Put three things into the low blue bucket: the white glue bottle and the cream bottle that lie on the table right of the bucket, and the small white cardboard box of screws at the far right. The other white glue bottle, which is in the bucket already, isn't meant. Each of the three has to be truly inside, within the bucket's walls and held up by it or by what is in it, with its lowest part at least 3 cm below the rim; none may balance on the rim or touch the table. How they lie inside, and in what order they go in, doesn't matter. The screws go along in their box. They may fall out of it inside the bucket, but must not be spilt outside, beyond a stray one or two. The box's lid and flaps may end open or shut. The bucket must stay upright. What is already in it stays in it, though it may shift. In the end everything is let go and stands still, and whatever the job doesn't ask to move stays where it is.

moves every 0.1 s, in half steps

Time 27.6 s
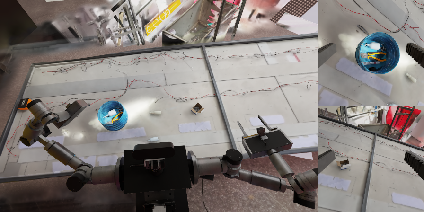C562 R607688334490536593594474520092e662708260 L385715363496584555575466556092e337694316

L512504505496500498500e506498506
L547514517489500489500e520494524
L590530532477500478500e539490547
L627548545468496472500e557490566
L659568551460488469500e579494580
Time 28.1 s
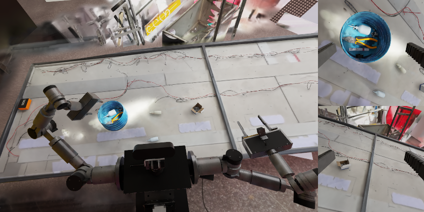C562 R607688334490536593594474520092e662708260 L405724372510592538567465566092e346694326

L683586551454482467500e598502587
L697602550450474466500e612514588
L701616548452464471500e627524581
L697626544456458477500e633534572
L682626537463456483500e632540556
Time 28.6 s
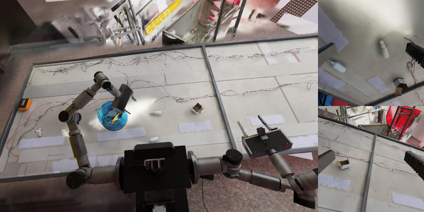C562 R607688334490536593594474520092e662708260 L456753386529595505533485593092e376699346

L668624532471456488500e629544541
L646612526477460490500e616544526
L619590520484466493500e597538513
L585566514492476493500e570530505
L554538508496486496500e542518501
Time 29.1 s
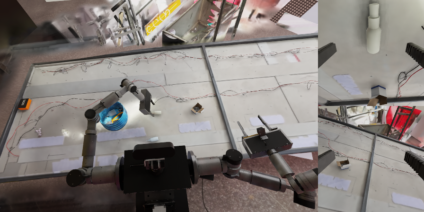C562 R607688334490536593594474520092e662708260 L487778392536593500502499600092e401709352

L522512502498494500500e520504499
L506498498
L504496498
L504496500
L504496500
L504496500
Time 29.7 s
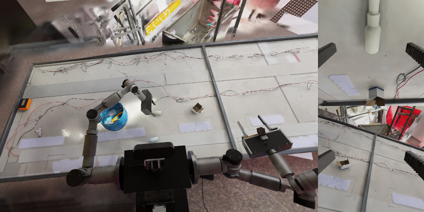C562 R607688334490536593594474520092e662708260 L488779392536593501500499600092e403710352

hold
hold
hold
L506510502500500498486
L510522503500502500486
L510524501500502500493
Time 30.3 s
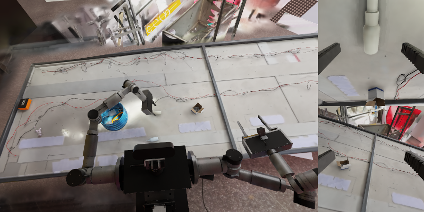C562 R607688334490536593594474520092e662708260 L489782392536593500501499600080e404711352

L510524501500502500484
L510524501500502500485
L512524499502502500492
L512526501502502500479
L512526501500502500480
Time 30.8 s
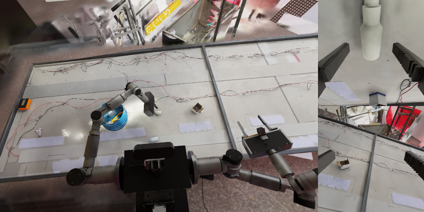C562 R607688334490536593594474520092e662708260 L492787393536593501502498600057e407714352

L510524501498500500490
L506516498
L502512498
L500506500500500500460
L500502500500500500460
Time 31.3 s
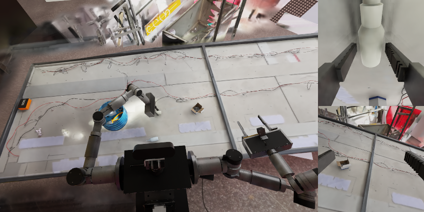C562 R607688334490536593594474520092e662708260 L493791393536593500502499600032e408717352

L500500500502500500462
L500500500502500500475
L500500500500500500476
L500500500500500500476
L490470499500496502490
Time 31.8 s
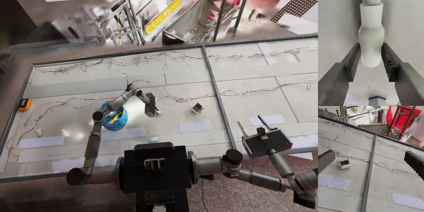C562 R607688334490536593594474520092e662708260 L493791393536593501502499600025e407715352

L478440496498492504490
L450428492498486506490
L423434486495480510490
L411436488497478510490
L411436488497478508490
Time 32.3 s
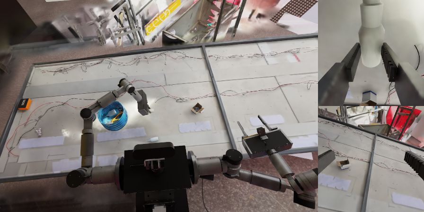C562 R607688334490536593594474520092e662708260 L477774389529596502485502599025e395703351

L411436488497478508490
L413438486497478510490
L413440486497480510490
L411438486499480508490
L413438486499478508490
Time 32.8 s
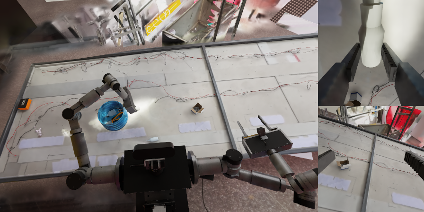C562 R607688334490536593594474520092e662708260 L455760386521598505468503595025e380692346

L413438484499478508490
L413438484499478508490
L411438484499478508490
L419442486499480508490
L423446486501480508490
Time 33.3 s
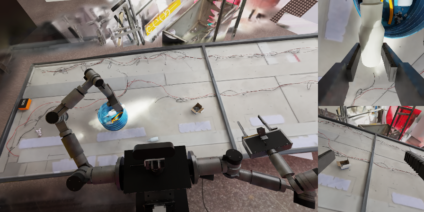C562 R607688334490536593594474520092e662708260 L430742381511599507447500585025e367683338

L458470493502488504490
L492492499
hold
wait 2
L483550509e480528503
L449660514500498502490e442584500
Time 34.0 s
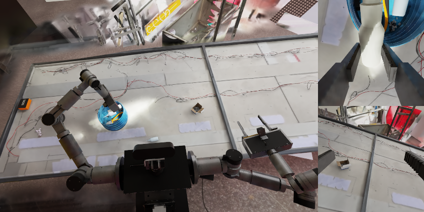C562 R607688334490536593594474520092e662708260 L424749381509599508445498583025e362685335

L430736495e416624490
L450694474498502500490e433604481
L479584480e469546488
L494514496
hold
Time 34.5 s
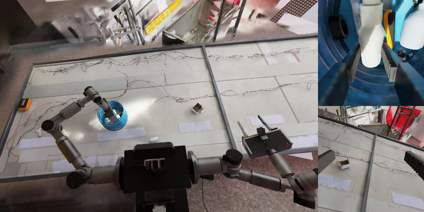C562 R607688334490536593594474520092e662708260 L415779378509599507445499583025e351702333

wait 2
L502512500
L502524502
L500518500
L500518500
L500524500
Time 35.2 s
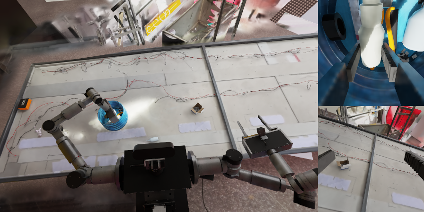C562 R607688334490536593594474520092e662708260 L416783379509599508445499584025e351704334

L500520500
L500512500
L500508500
L500506500500498498516
L500502500500498498516
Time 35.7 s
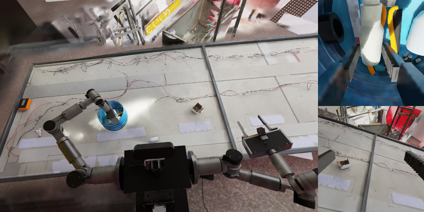C562 R607688334490536593594474520092e662708260 L416786379510599507445499583034e351705334

L500500500500500500512
hold
hold
hold
L500464500500504500500
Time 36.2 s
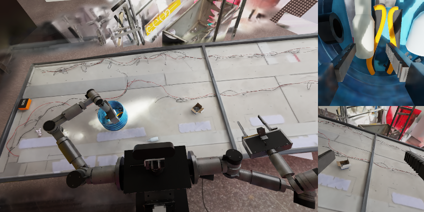C562 R607688334490536593594474520092e662708260 L416785379510599507445499584040e351704334

L500426500500510500500
L502402500500520500500
L504394498500530500500
L525400488500532500513
L546404475500530500513
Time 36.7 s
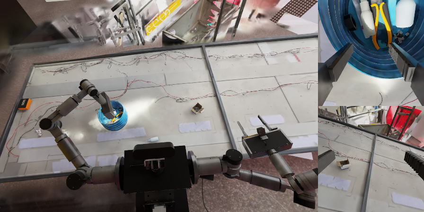C562 R607688334490536593594474520092e662708260 L419760377511599505465499594050e354694334

L559422466500530498522
L565440463500528498517
L540470477500516500508
L510492495
hold
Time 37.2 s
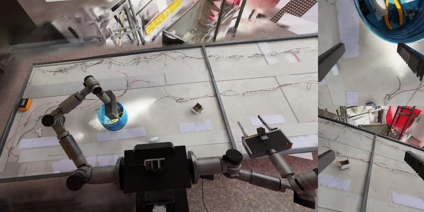C562 R607688334490536593594474520092e662708260 L429750371513599503481499598069e361688336

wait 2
Re500498498
R498502502494500500500e496490494
R494506506488498499500e495478490
R489508509484496499500e491468485
R489510513480496497500e487458481
R487510515476498496500e483444481
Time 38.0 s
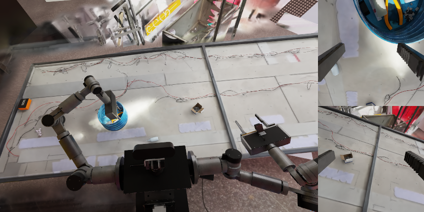C562 R604690336489548587594476525092e660700257 L429750371513599503481499598069e361688336

R482512521472496498500e479432484
R480514527468496498500e475422490
R480516533466496498500e470412500
R477518540466496496500e465408510
R474522550466496496500e458400523
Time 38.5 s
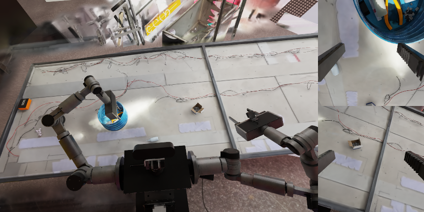C562 R598693345487572568592482536092e652678258 L429750371513599503481499598069e361688336

R474526558466496496500e453400539
R473534564466498496500e448400554
R473542572466498496500e443404572
R470552578466496494500e438410588
R468562580468496494500e433422601
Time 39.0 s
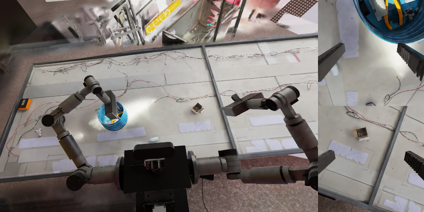C562 R591704363489589543590490543092e637654276 L429750371513599503481499598069e361688336

R468572582471496492500e430436611
R468584580472494492500e429452621
R467592576474492492500e429470621
R467602572477492490500e427484627
R465608566479490490500e429500623
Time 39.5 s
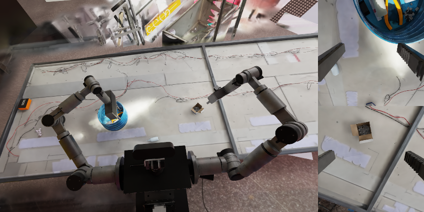C562 R582728384494598521586495551092e618644307 L429750371513599503481499598069e361688336

R464606556480488493500e432514615
R463610547480488493500e434526610
R465606538484488493500e441534596
R468602528486490495500e446538584
R469592520488490495500e451538571
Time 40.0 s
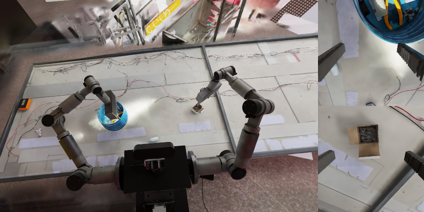C562 R572755395498600505580498560092e603651332 L429750371513599503481499598069e361688336

R471580514490490495500e458538559
R477564508492492497500e469532544
R484548505494494500500e478524531
R490528503e487514517
R496510502e494506506
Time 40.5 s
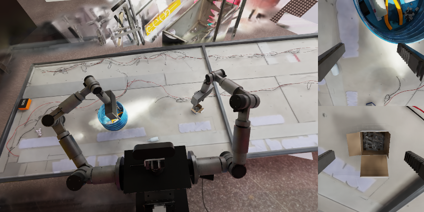C562 R568768397499600500577501564092e596658342 L429750371513599503481499598069e361688336

hold
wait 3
L512504499e508498505
L540514495500500502500e531494516
L577528487500500506500e562488528
L610542474500502506500e592486537
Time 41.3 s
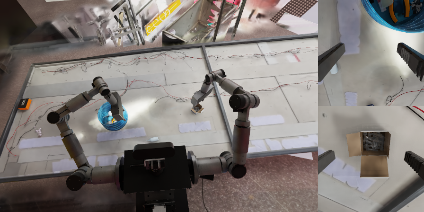C562 R568768397499600500577501564092e596658342 L440754370510599503480499598069e370686340

L627554459500502506500e610488536
L638568442499502508500e628492533
L636578425497502510500e639496526
L620580414497502508500e633502513
L605580409497502508500e624508503
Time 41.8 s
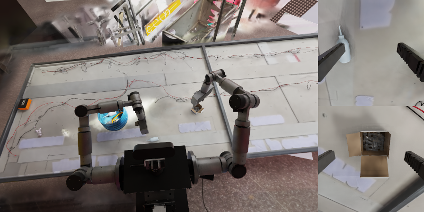C562 R568768397499600500577501564092e596658342 L474773352503600502480499598069e402685346

L582572414498502506500e609510496
L559556430500502504500e583508492
L533534456e551506494
L511512483e520504497
L502502496
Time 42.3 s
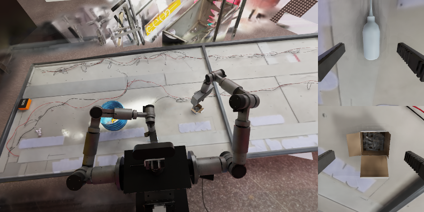C562 R568768397499600500577501564092e596658342 L485783339501600501481499598069e418686345

hold
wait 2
R504510504 L500506500
R508522507 L500510502
R507526509 L502512500
R506520506e527526516 L502510500500498500500
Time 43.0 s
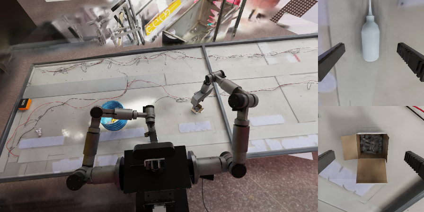C562 R568772398499600500576500565092e596660344 L485785340501600501481499598069e418687345

R504522504500500500495e533530518 L502510500
R506526504500500500495 L502510500
R504528502 L500512500
R502522502 L500510500
R502522502e515522513 L502510500500498500494
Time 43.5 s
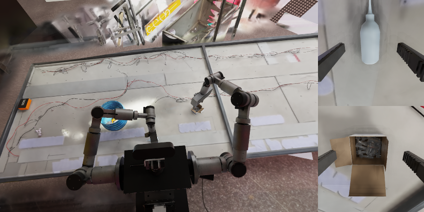C562 R569778399499600500576500565088e600665347 L486787340501600501480499598068e418689346

R502526500e517524513 L502512500500498500494
R502528498 L500512500500500500491
R500522500 L500508500500500500493
R498524498500500500494 L500510500500500500487
R496526498500500500494 L500512500500500500487
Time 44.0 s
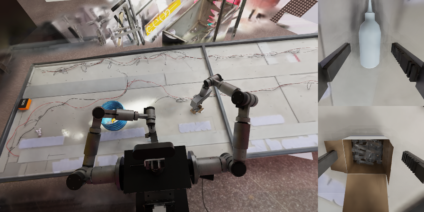C562 R569785399499600500576500565085e602669350 L486790340501600501479499598052e419690346

R496528496500500500489 L500512500500500502493
R498522496500500500491 L502510500
R500514498498500500495 L502508500
R500510500 L500508500
R500506500500502500494 L500506500500500498494
